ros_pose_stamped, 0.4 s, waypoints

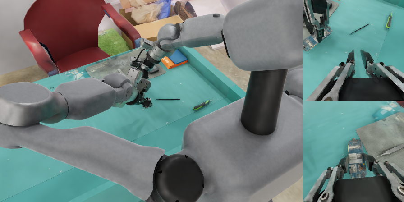R 623 16 44, 17 55 -82, 96 -29 0, 48. L 465 9 68, 27 -56 -78, -89 -45 1, 19. Camera -210 388 877, 61 -35 -71, -50 -87 0
right_pose: {position: {x: 0.6226, y: 0.0157, z: 0.0443}, orientation: {x: -0.767, y: -0.567, z: -0.243, w: 0.177}}
right_gripper: {position: 0.0478}
left_pose: {position: {x: 0.4649, y: 0.0086, z: 0.0683}, orientation: {x: 0.804, y: -0.495, z: 0.279, w: 0.176}}
left_gripper: {position: 0.0195}

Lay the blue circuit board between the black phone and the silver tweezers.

right_pose: {position: {x: 0.6886, y: -0.0300, z: 0.0394}, orientation: {x: -0.904, y: -0.302, z: -0.285, w: 0.098}}
right_gripper: {position: 0.0307}
left_pose: {position: {x: 0.4655, y: 0.0089, z: 0.0683}, orientation: {x: 0.802, y: -0.497, z: 0.280, w: 0.177}}
left_gripper: {position: 0.0182}
